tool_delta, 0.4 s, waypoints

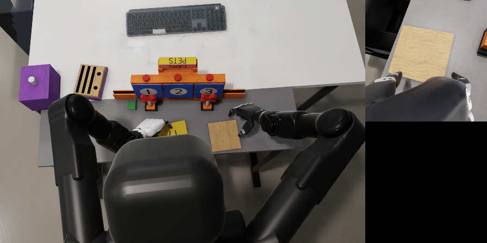R 175 1108 341, -43 85 -30, -37 13 92, 76, tips -22 72 170, -24 160 175, -27 102 120, -46 104 116, -64 103 111. L -74 1125 300, 47 86 -22, 22 12 97, 69, tips -7 76 167, -7 158 176, 7 100 122, 26 105 118, 44 108 116. Camera 1146, -2 95 31, 100 2 0

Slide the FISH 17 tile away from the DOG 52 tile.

R500500500500500500499t500500500i500500500 L515496497501501499506t500500500i500500500
